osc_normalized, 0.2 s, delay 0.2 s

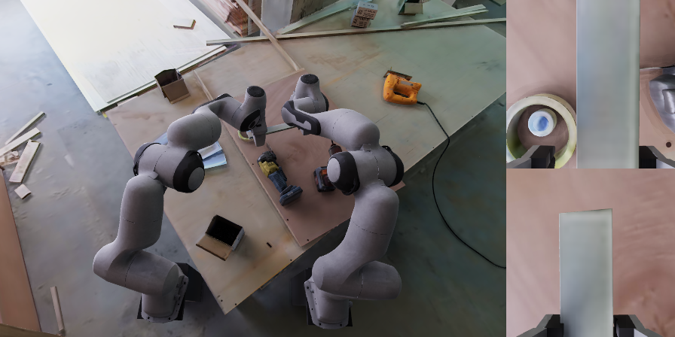R 699 -215 164, -1 -1 -100, -95 -30 1, 31. L 640 -7 149, -1 0 -100, -95 -31 1, 54. Camera -93 -6 1224, 45 0 -89, 3 -100 2

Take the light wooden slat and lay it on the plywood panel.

[0.047, -0.133, -0.011, 0.004, 0.004, 0.047, 1.00, -0.005, 0.009, 0.133, 0.002, 0.003, -0.001, -0.40]
